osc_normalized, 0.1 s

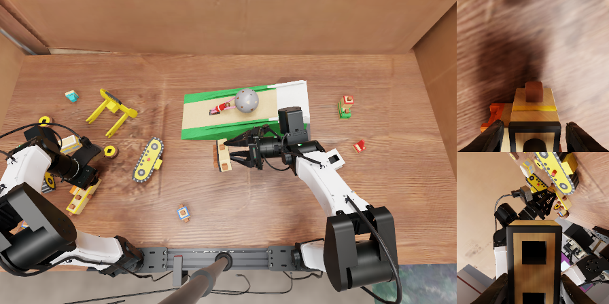R 287 -35 189, 2 97 -24, -68 -16 -71, 31. L 246 410 47, 0 -3 -100, -45 -89 3, 43. Camera 53 -33 850, 33 0 -95, -1 -100 0

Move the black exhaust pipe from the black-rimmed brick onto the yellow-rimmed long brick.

[0.000, 0.000, 0.000, 0.000, 0.000, 0.000, 1.00, 0.015, 0.010, 0.042, 0.011, -0.019, 0.000, 0.02]
